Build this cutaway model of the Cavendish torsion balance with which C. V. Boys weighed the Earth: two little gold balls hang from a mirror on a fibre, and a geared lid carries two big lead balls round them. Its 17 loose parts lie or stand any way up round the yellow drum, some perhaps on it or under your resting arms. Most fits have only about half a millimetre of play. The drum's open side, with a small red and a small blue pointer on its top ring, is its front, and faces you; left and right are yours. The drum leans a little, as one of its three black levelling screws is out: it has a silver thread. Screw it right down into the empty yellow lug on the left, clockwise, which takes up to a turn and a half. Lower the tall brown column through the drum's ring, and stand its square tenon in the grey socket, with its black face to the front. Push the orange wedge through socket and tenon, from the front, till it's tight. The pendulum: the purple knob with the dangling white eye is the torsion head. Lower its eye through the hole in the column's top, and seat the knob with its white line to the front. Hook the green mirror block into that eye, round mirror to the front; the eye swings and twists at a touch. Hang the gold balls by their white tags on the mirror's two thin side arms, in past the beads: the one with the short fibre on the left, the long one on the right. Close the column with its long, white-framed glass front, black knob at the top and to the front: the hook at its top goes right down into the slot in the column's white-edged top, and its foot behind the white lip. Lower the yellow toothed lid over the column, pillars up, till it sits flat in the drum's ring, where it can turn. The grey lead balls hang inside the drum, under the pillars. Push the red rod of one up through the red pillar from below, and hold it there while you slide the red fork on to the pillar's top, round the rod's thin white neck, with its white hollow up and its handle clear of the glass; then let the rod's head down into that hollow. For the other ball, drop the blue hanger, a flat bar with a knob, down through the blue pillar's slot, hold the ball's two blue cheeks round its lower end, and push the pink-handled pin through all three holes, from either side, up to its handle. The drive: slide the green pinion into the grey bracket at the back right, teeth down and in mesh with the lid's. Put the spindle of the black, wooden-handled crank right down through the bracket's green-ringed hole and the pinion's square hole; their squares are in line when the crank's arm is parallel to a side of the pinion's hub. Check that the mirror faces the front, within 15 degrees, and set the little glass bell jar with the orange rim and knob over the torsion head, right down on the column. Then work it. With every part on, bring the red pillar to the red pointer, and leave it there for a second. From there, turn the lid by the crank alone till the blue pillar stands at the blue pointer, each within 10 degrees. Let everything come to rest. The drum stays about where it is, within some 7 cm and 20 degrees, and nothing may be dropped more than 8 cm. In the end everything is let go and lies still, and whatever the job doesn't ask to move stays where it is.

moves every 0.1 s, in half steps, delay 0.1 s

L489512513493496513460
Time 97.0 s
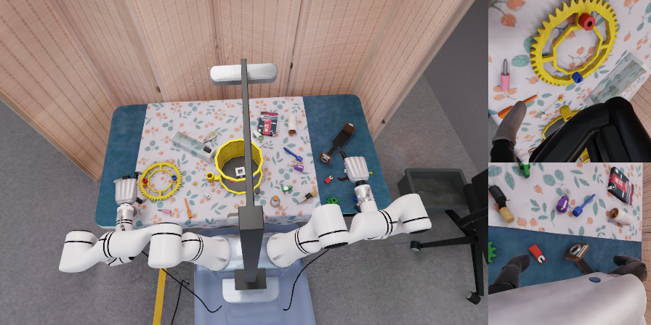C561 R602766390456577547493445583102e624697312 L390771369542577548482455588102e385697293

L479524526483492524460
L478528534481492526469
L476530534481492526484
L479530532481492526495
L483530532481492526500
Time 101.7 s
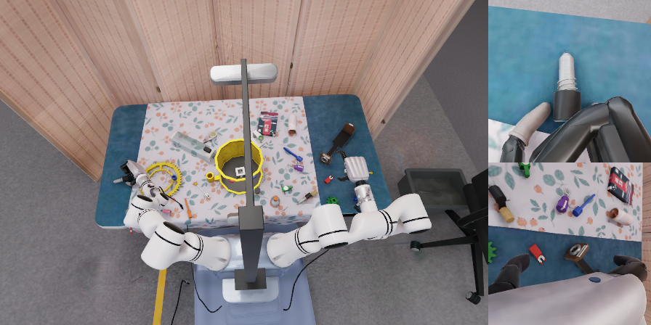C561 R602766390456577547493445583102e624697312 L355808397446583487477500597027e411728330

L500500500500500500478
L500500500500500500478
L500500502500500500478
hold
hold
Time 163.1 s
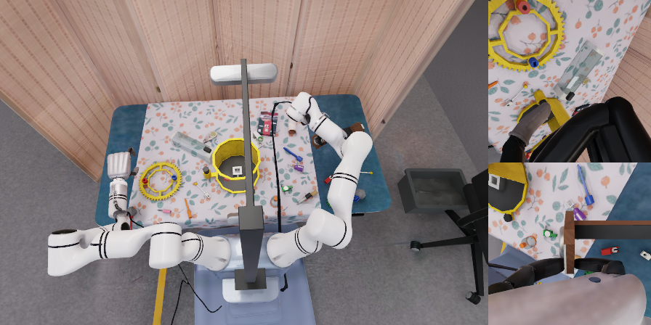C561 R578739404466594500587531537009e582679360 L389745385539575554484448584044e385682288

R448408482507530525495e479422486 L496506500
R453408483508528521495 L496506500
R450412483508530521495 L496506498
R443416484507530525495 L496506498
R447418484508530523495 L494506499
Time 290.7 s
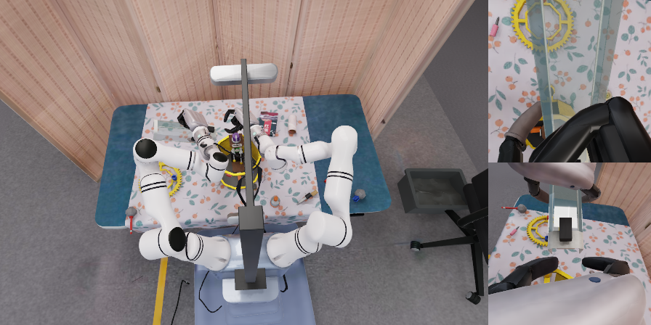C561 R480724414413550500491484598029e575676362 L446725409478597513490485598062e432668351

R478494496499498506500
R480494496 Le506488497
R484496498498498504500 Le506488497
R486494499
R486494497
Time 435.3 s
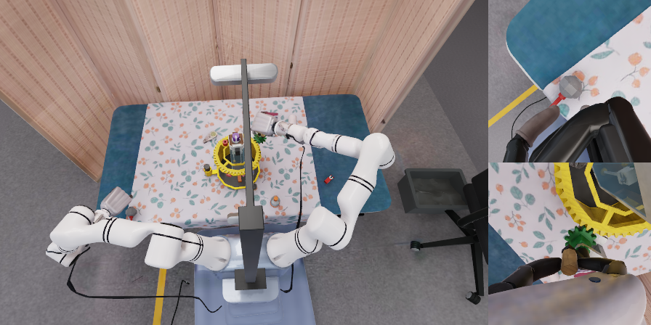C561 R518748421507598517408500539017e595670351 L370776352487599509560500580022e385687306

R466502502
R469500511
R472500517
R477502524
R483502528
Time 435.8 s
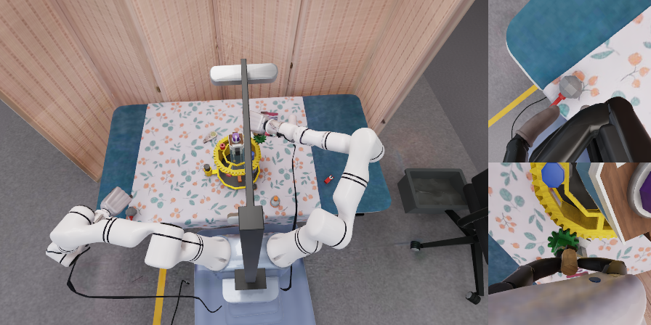C561 R511747425507598517408500539017e589670355 L370776352487599509560500580022e385687306

R491502531
R499502532
R507500531
R513500530
R521500526
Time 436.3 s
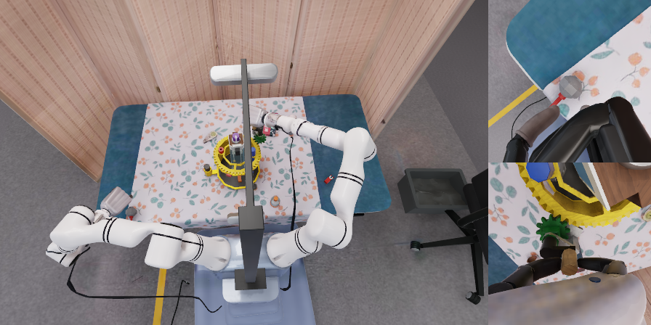C561 R512748433507598516408500539017e587674357 L370776352487599509560500580022e385687306

R528498523
R533498515
R533500507
R534500500
R535498492
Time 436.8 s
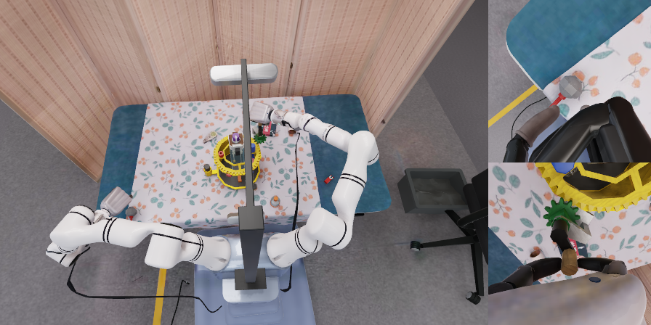C561 R519748435507598516408500539017e592677356 L370776352487599509560500580022e385687306

R532500483
R527500477
R519500472
R513500469
R504500466
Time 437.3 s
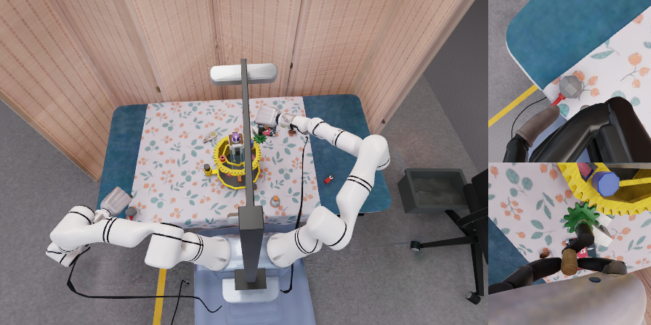C561 R525748430507598516408500539017e597676352 L370776352487599509560500580022e385687306

R498500466
R489500467
R485500470
R488502481
R485502486
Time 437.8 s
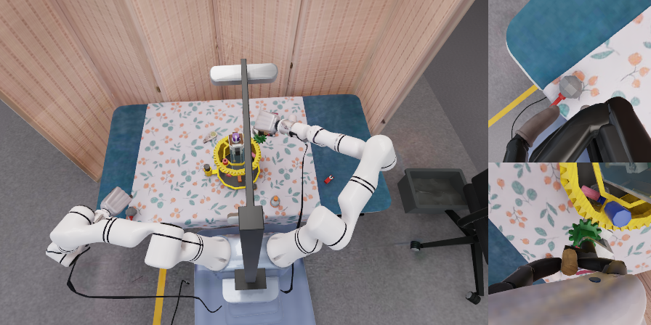C561 R523747423507598517408500539017e598672350 L370776352487599509560500580022e385687306

R483502490
R481502488
R485500490
R492500495
R490500497
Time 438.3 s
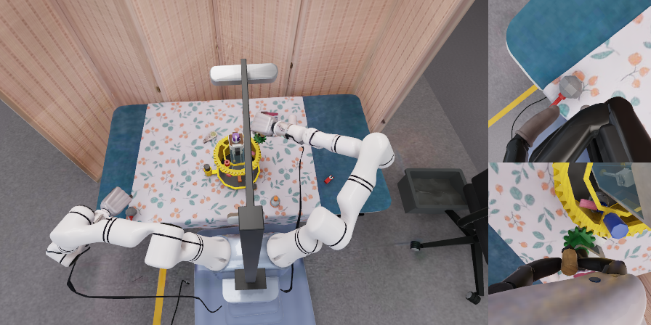C561 R519748421507598517408500539017e596670351 L370776352487599509560500580022e385687306

R486500499
R484500498
R492502499
hold
hold
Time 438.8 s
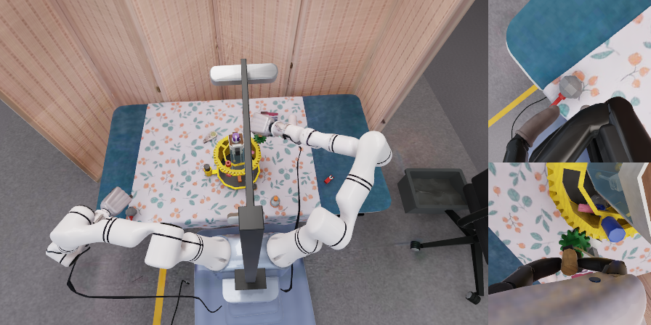C561 R517748421507598517408500539017e595670351 L370776352487599509560500580022e385687306

hold
hold
R500500500500502500519
R500500500500500500519
R500500498500500500509
hold
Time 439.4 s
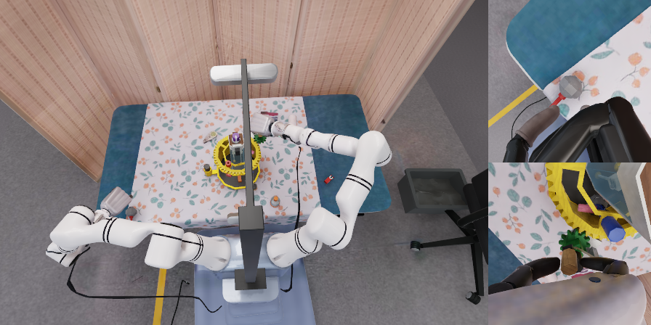C561 R517748421507598516408500539025e594670352 L370776352487599509560500580022e385687306

hold
hold
hold
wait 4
R498480496500500500506 L493528505500500500539
R497460494500500500506 L487556511502500500539
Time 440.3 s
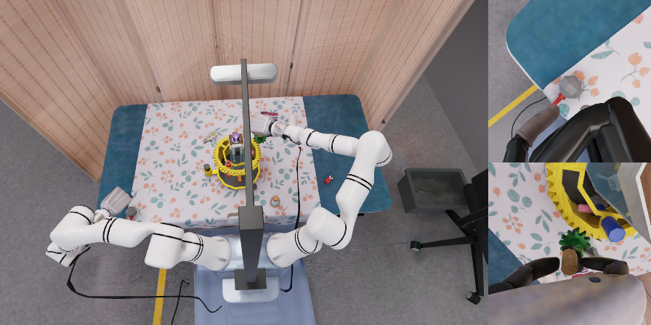C561 R517746421507598516408500540027e594667350 L369778352487599510561500580041e386690305

R496460496 L489556509500500498519
R521464490495500491500 L489556507500500498505
R546462483488500485500 L485562510
R549458491490500485500 L489558507
R557480492489502489500 L494530503
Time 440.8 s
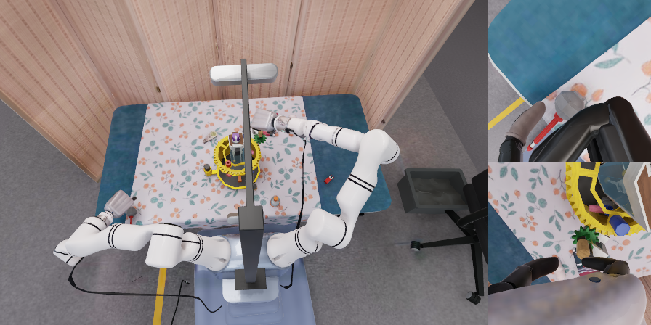C561 R523736418514599510409509540028e592656345 L366793355488599510561499579057e386705303

R566498487487502491500 L498508502
R574506484485504488500
R549502491489504493500
R545514493490502497500
R555526490490504499500
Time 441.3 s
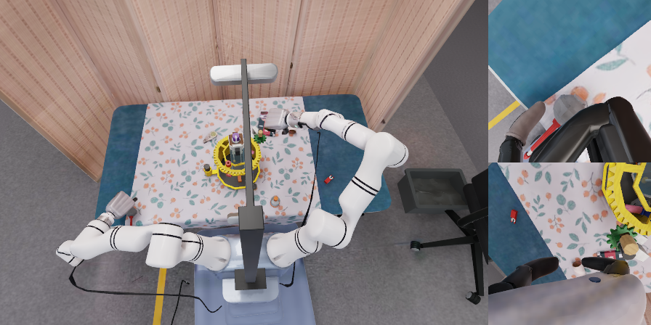C561 R537737414521598499410519540028e594653340 L366794355488599510561499579057e387709302

R566534487486506499500
R541522490492502499500
R537526494494502501500
R543538492491504505500
R555546492489506505500
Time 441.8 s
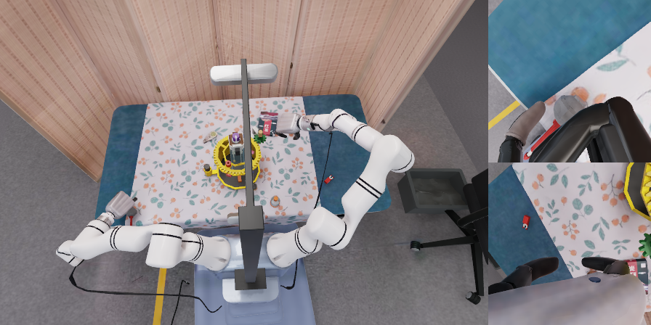C561 R551745412520597490412523541028e600657339 L366794355488599510561499579057e387709302

R537530494494504503500
R533532495495504506500
R541542496495506508500
R551554493493508507500
R531536495495504506500e527540495
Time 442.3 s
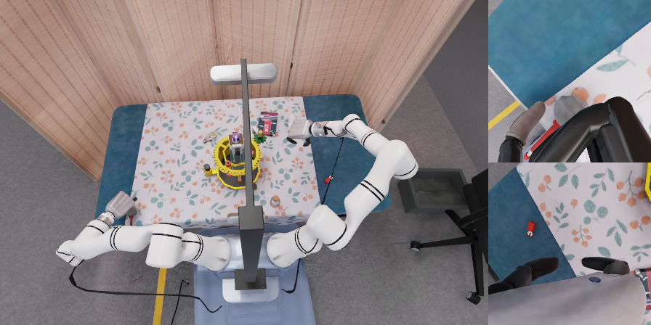C561 R562756411515598484413521544028e606666339 L366794355488599510561499579057e387709302

R531536495497506506500e527542491
R539544496499506508500
R549556491497508510500
R529536495497506508500
R529536495497508508500
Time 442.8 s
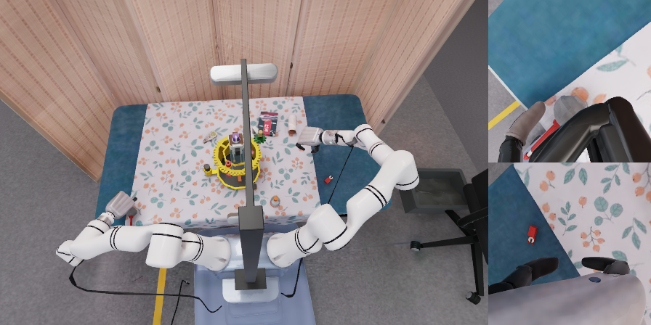C561 R572767409509598481414517549028e613678336 L366794355488599510561499579057e387709302

R537544494501508508500
R548558487499512508500
R529538491499508508500
R529536491501508508500
R535544490503510508500
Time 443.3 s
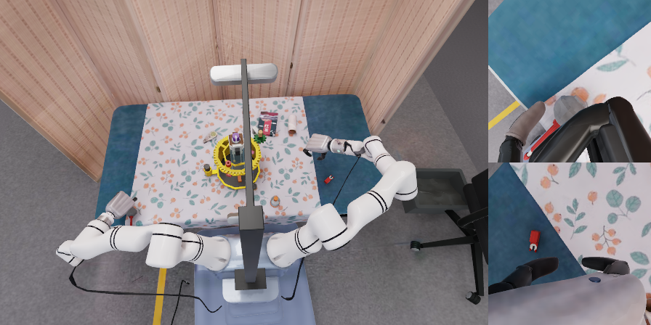C561 R580777407501598482417511555029e617688332 L366794355488599510561499579057e387709302

R546556481501514508500
R530536487501510506500
R528534485501510506500
R534540479503512508500
R543550472503514506500
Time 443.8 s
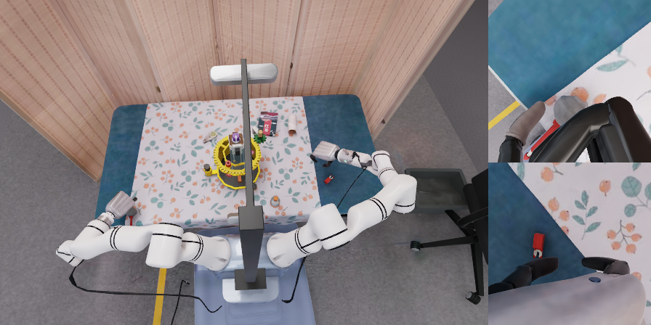C561 R590789403494598483423506563029e619699326 L366794355488599510561499579057e387709302

R530534481502510504500
R522524482502510504500
R520520482504510504500
R520522478502510502500
R518516484502506502500
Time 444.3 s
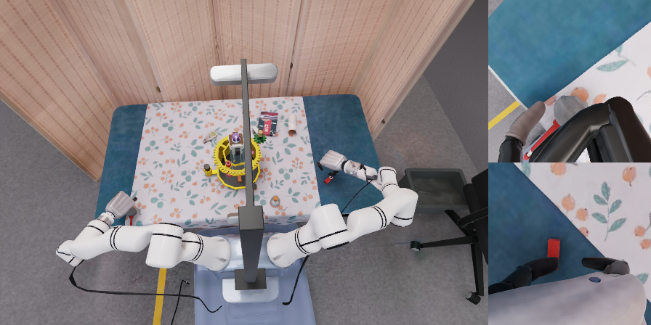C561 R597796397490599486428503570029e620706319 L366794355488599510561499579057e387709302

R513512487502506502500
R511510491
R509510493502504500500
R509508493e500516482
R509508491502504502500
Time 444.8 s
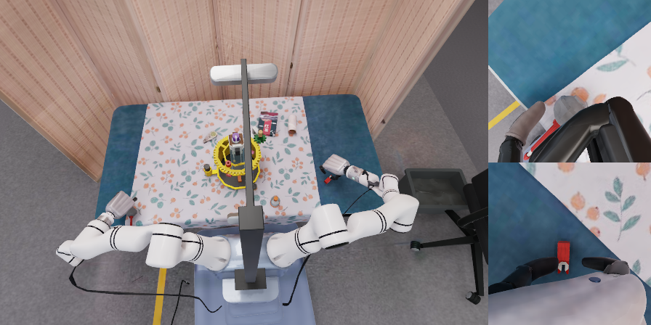C561 R599799394489599487431502572029e621709316 L366794355488599510561499579057e387709302

R509508493
R509506495502502500500
R504502498
hold
hold
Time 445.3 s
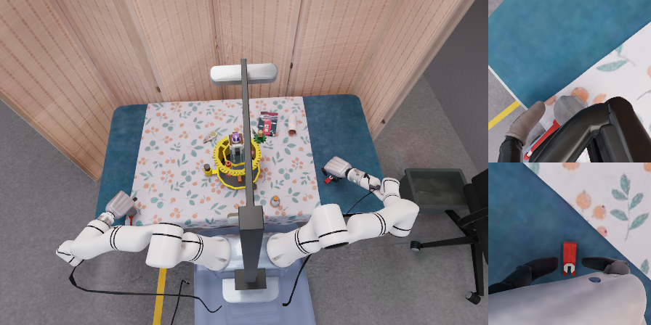C561 R601800393488599488432500573029e620712313 L366794355488599510561499579057e387709302

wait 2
R498514500 L507514493
R496526498500502500500 L513526487
R494526495 L518530484500500500500
R496522498 L513524487
R500518498 L509520489
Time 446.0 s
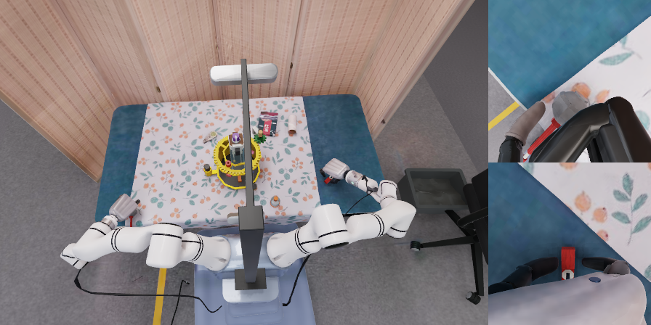C561 R600805393488599489433500574029e619715313 L369799353487599511561499579057e388712301

R498514498 L503518494
R496512498 L500516498
R496510500 L500516500
R498510500 L500516500
R498512500 L498516500
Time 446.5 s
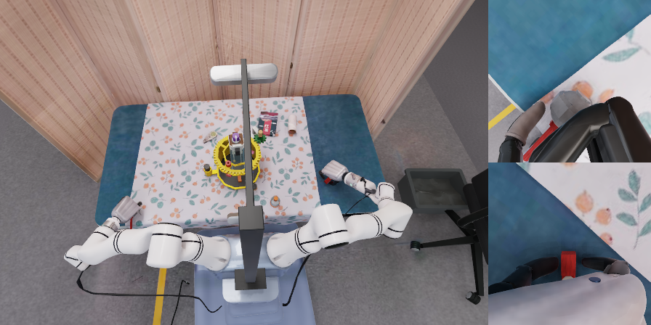C561 R600808393488599489433500574029e618717314 L369802353487599511561499579057e390716299

R498508500 L500510498
R498502500 L500504496
hold
hold
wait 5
R500500500500500500468 L502500500500500500460
